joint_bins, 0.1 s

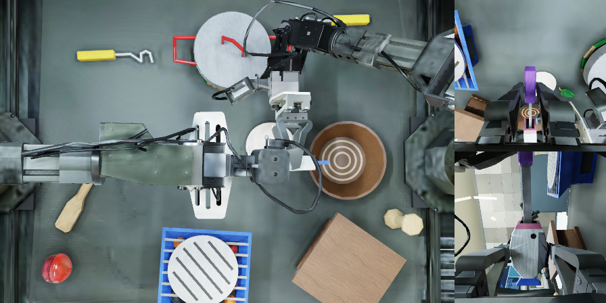R joints -33 30 16 68 110 -49, 0 -115 161, -100 5 0, 0 -2 -100, 51. L joints 0 16 -10 -1 76 -1, -3 16 168, -1 -13 -99, 100 1 -1, 16. Camera -2 -3 844, 3 -1 -100, 0 -100 1

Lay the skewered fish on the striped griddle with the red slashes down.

128 128 128 128 128 128 39 128 128 129 128 128 128 0
